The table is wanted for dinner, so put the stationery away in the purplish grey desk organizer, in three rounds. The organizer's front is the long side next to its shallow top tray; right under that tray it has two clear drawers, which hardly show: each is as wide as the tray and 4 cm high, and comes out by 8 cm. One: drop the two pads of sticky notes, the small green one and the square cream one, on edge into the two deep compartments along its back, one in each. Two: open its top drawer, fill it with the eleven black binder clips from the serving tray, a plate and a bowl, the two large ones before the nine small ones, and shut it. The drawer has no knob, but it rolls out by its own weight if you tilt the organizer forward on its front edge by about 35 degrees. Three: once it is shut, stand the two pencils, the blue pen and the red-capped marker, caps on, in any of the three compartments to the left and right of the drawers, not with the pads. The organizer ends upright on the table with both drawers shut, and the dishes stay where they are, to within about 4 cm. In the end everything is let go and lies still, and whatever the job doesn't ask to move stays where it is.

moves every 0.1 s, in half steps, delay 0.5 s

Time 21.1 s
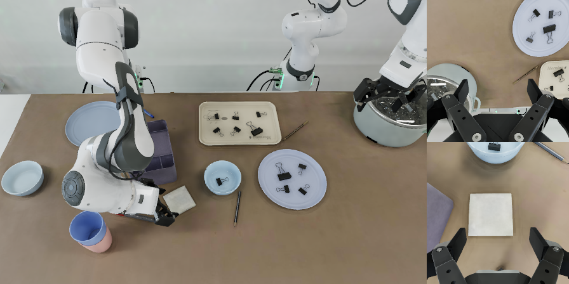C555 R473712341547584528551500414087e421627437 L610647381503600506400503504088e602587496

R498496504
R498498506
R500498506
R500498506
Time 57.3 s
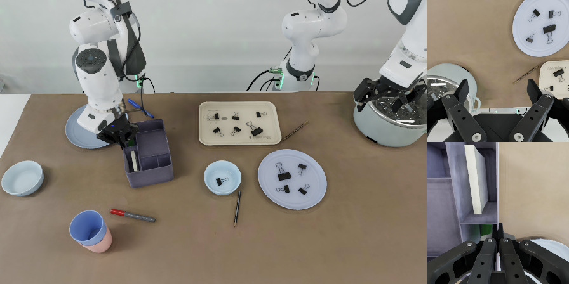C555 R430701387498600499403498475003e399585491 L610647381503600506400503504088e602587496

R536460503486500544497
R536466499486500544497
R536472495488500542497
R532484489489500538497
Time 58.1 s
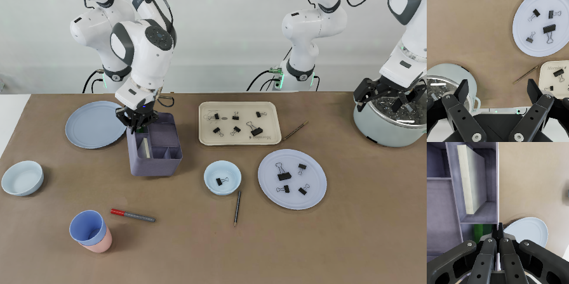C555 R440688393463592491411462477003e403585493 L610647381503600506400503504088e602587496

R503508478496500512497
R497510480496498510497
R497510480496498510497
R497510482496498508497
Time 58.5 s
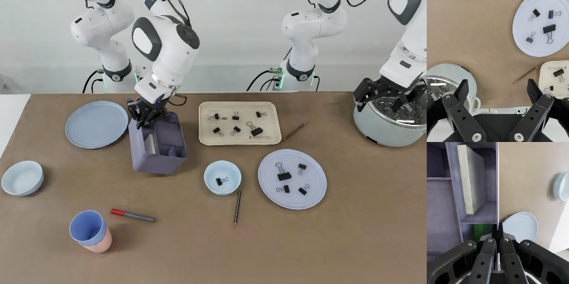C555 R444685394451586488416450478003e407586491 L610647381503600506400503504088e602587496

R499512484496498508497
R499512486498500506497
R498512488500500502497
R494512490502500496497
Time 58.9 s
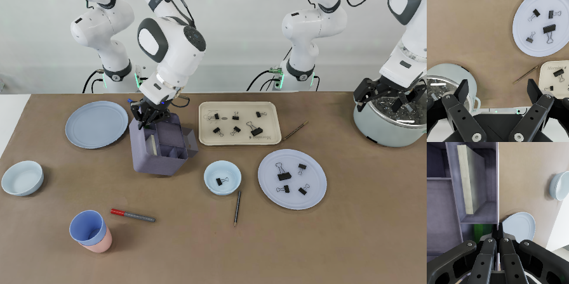C555 R445684393449585488418447479003e410586490 L610647381503600506400503504088e602587496

R486512491502500492497
R478514493503500484497
R472518493505500478497
R468522497507498472497
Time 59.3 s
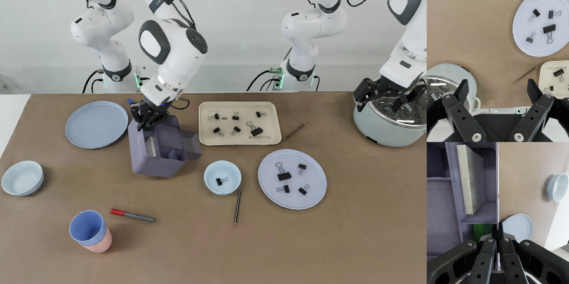C555 R445685392447584486419445479003e410586489 L610647381503600506400503504088e602587496

R466524503511496466497
R466528509511496462497
R465530513512496460497
R465532515512496458497
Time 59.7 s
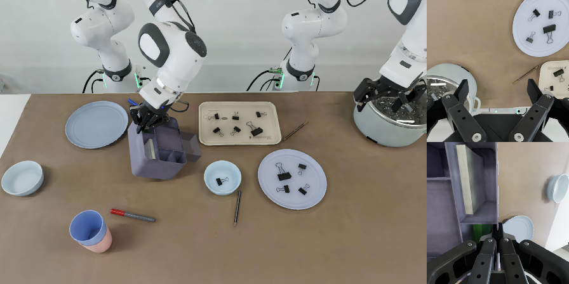C555 R444686390447584486418446480003e411587488 L610647381503600506400503504088e602587496

R465534517512494458497
R467536517510494458497
R469536519510494458497
R473536519510496458497
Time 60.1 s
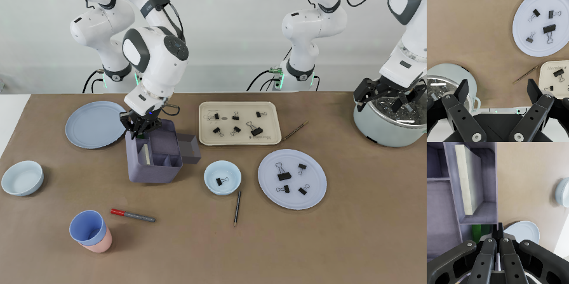C555 R439689386457589489413455480003e408586488 L610647381503600506400503504088e602587496

R477534521510496460497
R481532521507496464497
R485528519505496466497
R489524520505496470497
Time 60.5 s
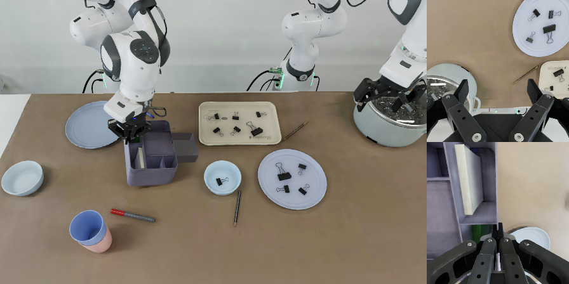C555 R434694385471596493407470478003e404586489 L610647381503600506400503504088e602587496

R491522520505496472497
R495516520503496476497
R497512516501496480497
R499508514501498484497
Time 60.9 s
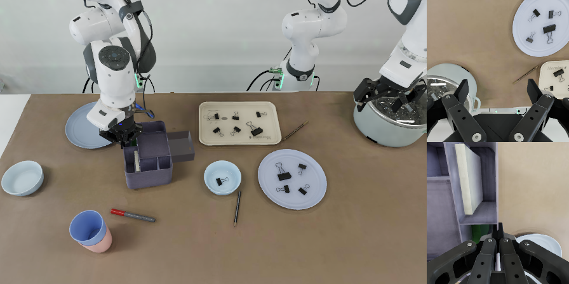C555 R430699384485599498404485477003e402586489 L610647381503600506400503504088e602587496

R501504514499498486497
R501504514498498488497
R501504514498498488497
R501504514498498488497
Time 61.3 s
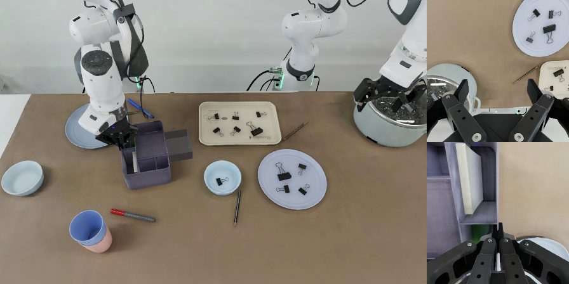C555 R429701385494600500403494476003e401586489 L610647381503600506400503504088e602587496

R501502514498498490497
R502498512498498492497
R502496512
R500496508
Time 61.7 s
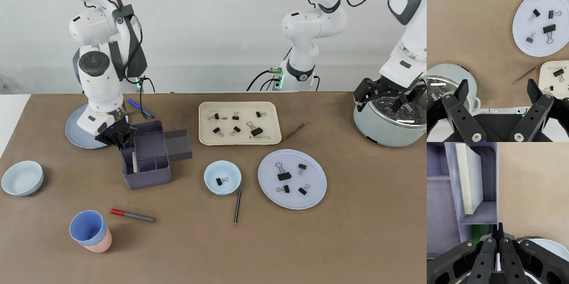C555 R428702385495600500403495476003e401586489 L610647381503600506400503504088e602587496

R500496504
hold
R500496496
R500496494
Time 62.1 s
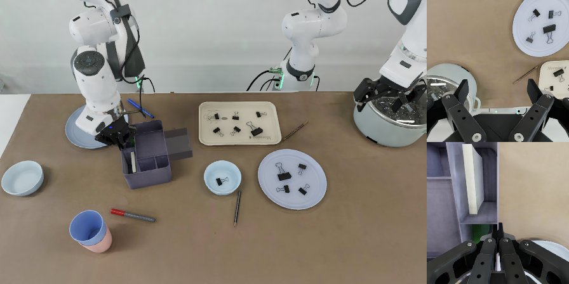C555 R429703386499600500403499475003e400585490 L610647381503600506400503504088e602587496

R500496494
R500496494
R500496494
R500496494
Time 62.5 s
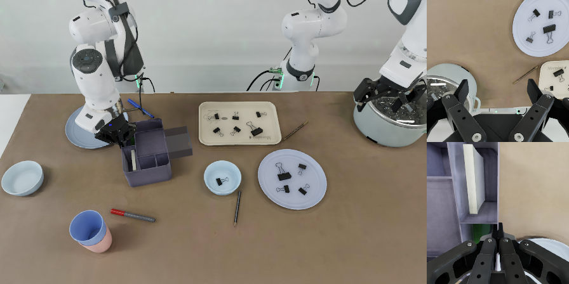C555 R429702388500600500403500475003e398585491 L610647381503600506400503504088e602587496

R500496494
R500498494
R500498496
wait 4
R500502500502500500521
R500502500502500500521
R500502500502500500521
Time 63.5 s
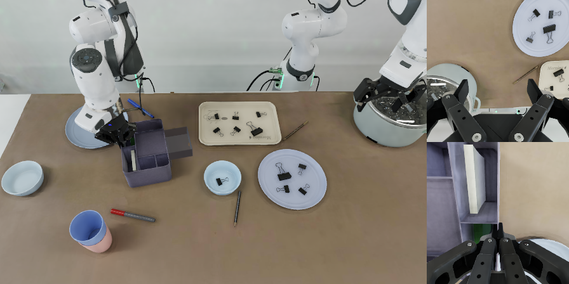C555 R429702387501600499403500475003e398585491 L610647381503600506400503504088e602587496

R498506504502500502508
R498510506
R498512506
R498510504
R498510504
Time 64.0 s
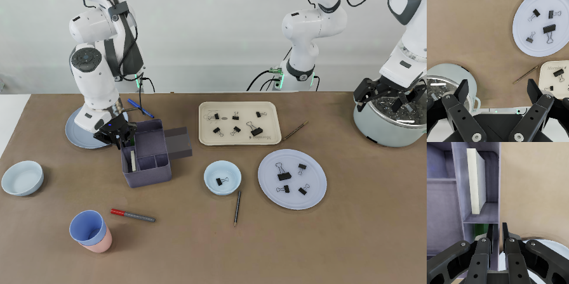C555 R429701386501600499403501475019e398585491 L610647381503600506400503504088e602587496

R498508502
R500506502
hold
hold
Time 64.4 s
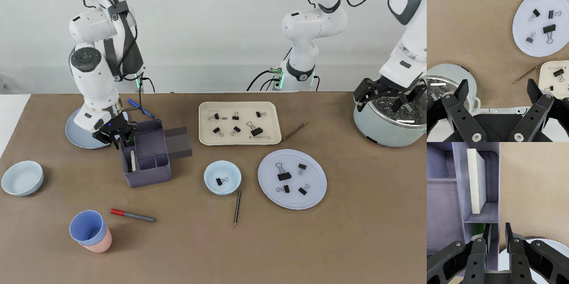C555 R429701387501600500403501475024e398585491 L610647381503600506400503504088e602587496

hold
R500482498
R500466498
R504438500
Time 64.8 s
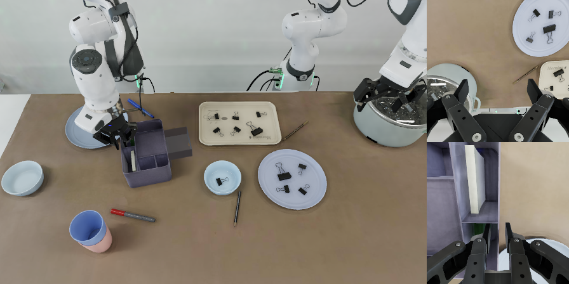C555 R429702387500600500403500475024e399585491 L610647381503600506400503504088e602587496

R506414504
R539408522500496500500
R571414539498492500500
R610434558498488502539
R639452573498486502539
R655468580500486504538
R659480582500486502525
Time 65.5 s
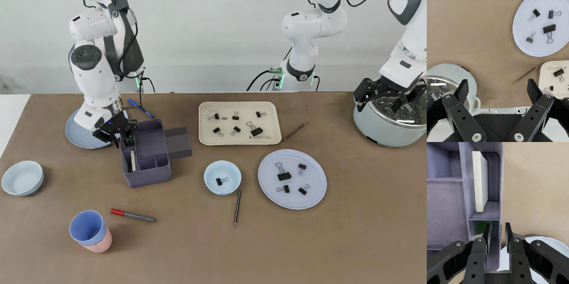C555 R430697387501600501403501474024e398585492 L610647381503600506400503504088e602587496

R657492580500486502511
R657500576500486500500
R659520570502486500500
R662538564502486500500
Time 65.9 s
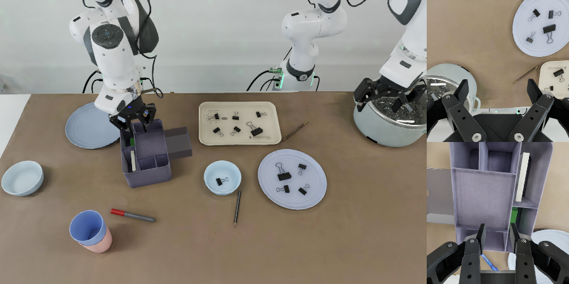C555 R447689394501600500406501466044e397584497 L610647381503600506400503504088e602587496

R658562554502488500500
R652582548502490498500
R627586535502494498500
R605584526502496498500
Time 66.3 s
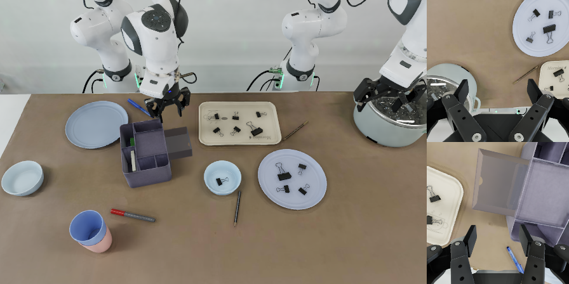C555 R471688408500600499410500456062e401584498 L610647381503600506400503504088e602587496

R574562513
R556542506
R536516499
R526500499500506496500
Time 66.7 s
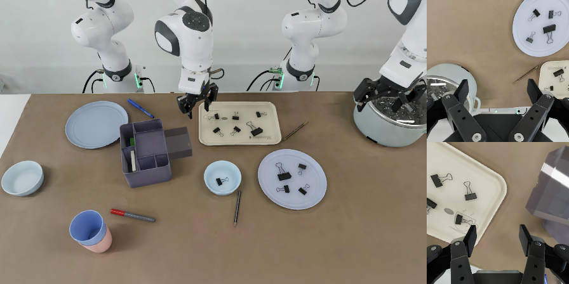C555 R492697418499600499415499448062e410586494 L610647381503600506400503504088e602587496

R520492499500506496500
R518492499500506496500
R516492501500506496500
R516494501500506498500
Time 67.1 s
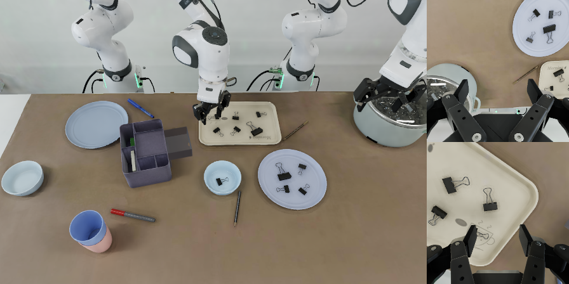C555 R502708421499600500417499445062e419589488 L610647381503600506400503504088e602587496

R514494501
R510496500
R506500500
hold
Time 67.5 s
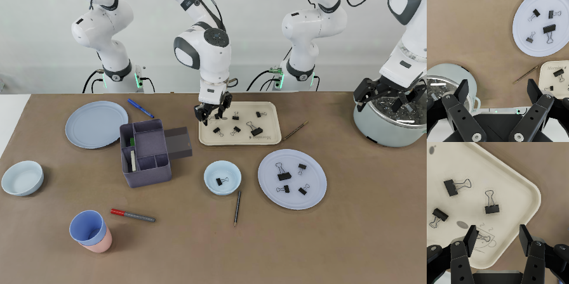C555 R503708421499600500417499445062e420589488 L610647381503600506400503504088e602587496

R498504498
hold
hold
hold
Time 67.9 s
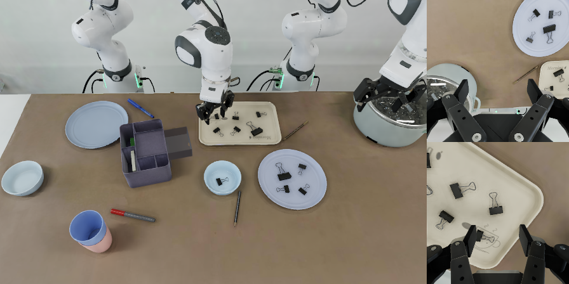C555 R505707421500600500415500447062e420589488 L610647381503600506400503504088e602587496

hold
hold
hold
hold
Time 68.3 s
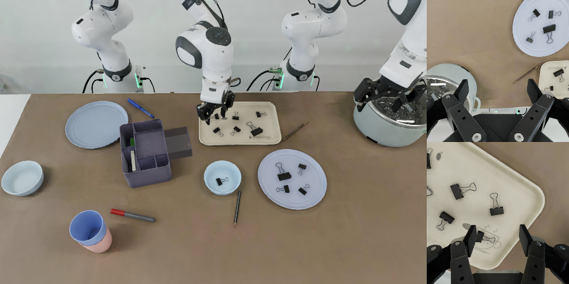C555 R505708421500600500415500447062e421589488 L610647381503600506400503504088e602587496

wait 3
R514500501
R528500499
R564506496
R596512494
R622518493
R637522489
R641524485
R643524482
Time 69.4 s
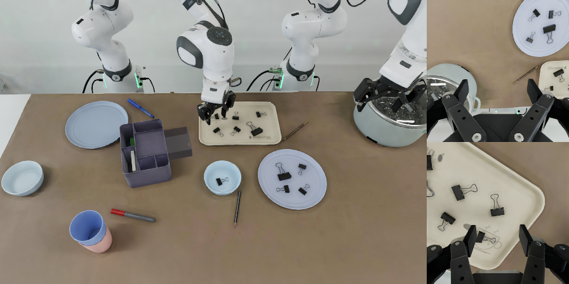C555 R506707421500600500415500447062e422590487 L610647381503600506400503504088e602587496

R629532481
R615540480
R581550483
R551556484
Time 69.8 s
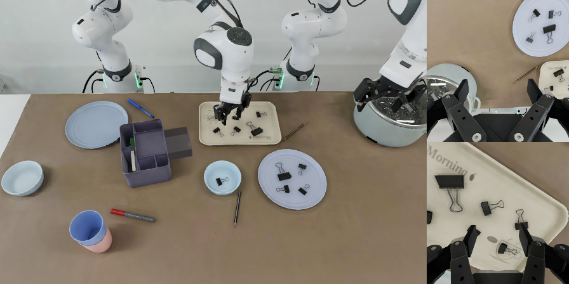C555 R522708421501600500416501446062e431594483 L610647381503600506400503504088e602587496

R525548487
R512538488
R508520490
R508508490494498498500
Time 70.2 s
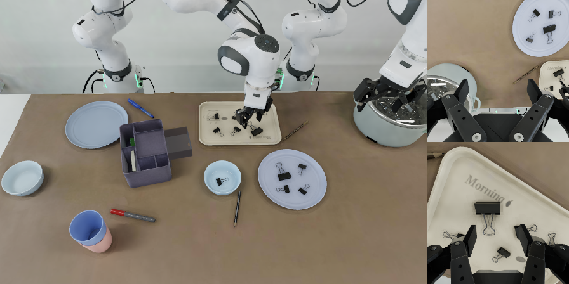C555 R540712420501600501415501447062e443603477 L610647381503600506400503504088e602587496

R508502490494498498500
R508500490494498498500
R508502490494498498500
R508502490494498498500
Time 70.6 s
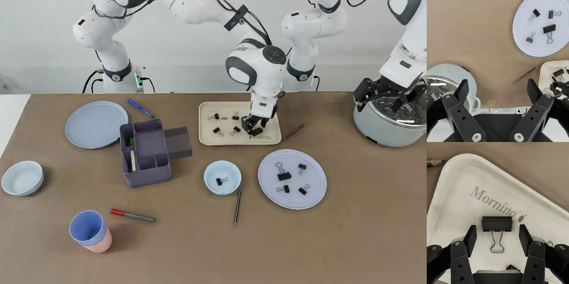C555 R543719420499600503415501447062e448609475 L610647381503600506400503504088e602587496

R506502492
R504504494
R500504496
R498504496
hold
